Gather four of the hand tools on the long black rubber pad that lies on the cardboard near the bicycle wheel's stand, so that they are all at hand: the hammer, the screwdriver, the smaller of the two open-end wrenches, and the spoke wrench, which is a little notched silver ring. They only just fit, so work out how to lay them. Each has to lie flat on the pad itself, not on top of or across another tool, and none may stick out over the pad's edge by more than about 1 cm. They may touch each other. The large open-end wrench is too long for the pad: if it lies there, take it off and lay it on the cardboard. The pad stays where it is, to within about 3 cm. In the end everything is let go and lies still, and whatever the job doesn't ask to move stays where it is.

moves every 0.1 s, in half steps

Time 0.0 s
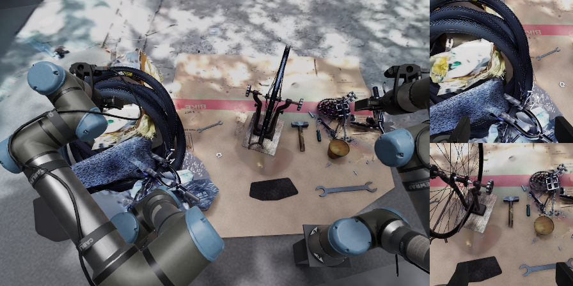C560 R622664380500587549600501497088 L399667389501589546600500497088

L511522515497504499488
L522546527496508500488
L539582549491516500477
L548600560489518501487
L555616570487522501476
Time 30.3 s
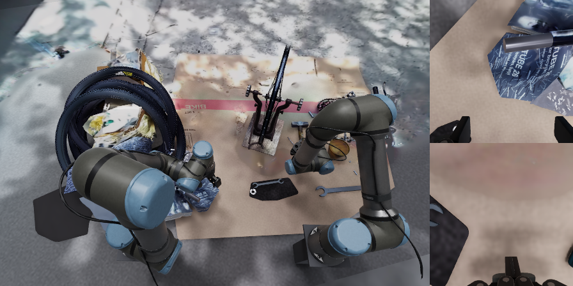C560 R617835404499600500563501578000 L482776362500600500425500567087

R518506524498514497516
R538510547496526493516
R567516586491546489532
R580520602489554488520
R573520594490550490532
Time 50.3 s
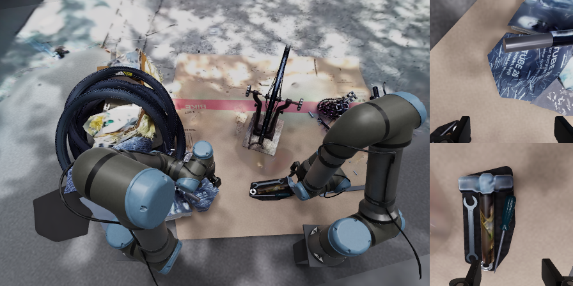C560 R592802368479598496522501402064 L482776362500600500425500567087

R495462482495500516523
R499484494498500508511
hold
hold
hold
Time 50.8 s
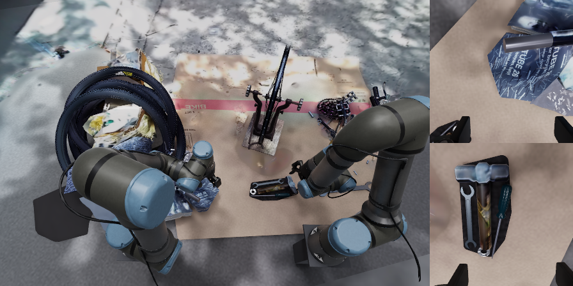C560 R591797366471595494522500403088 L482776362500600500425500567087

hold
hold
hold
hold
hold
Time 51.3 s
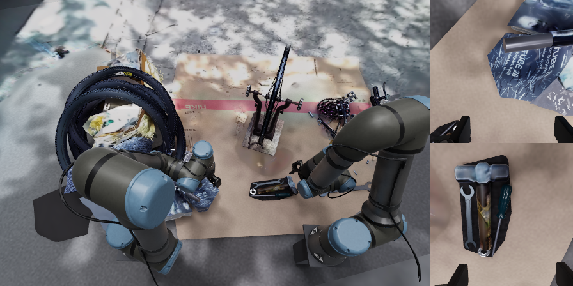C560 R591797366471595494522500403088 L482776362500600500425500567087

hold
hold
hold
hold
hold
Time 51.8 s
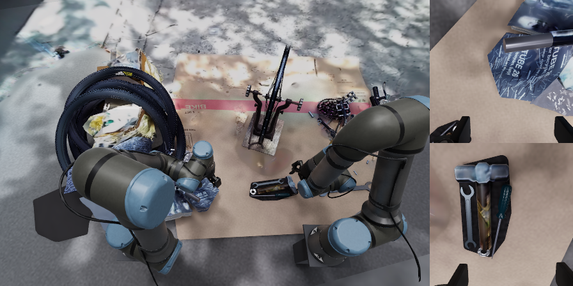C560 R591797366471595493522500403088 L482776362500600500425500567087

done
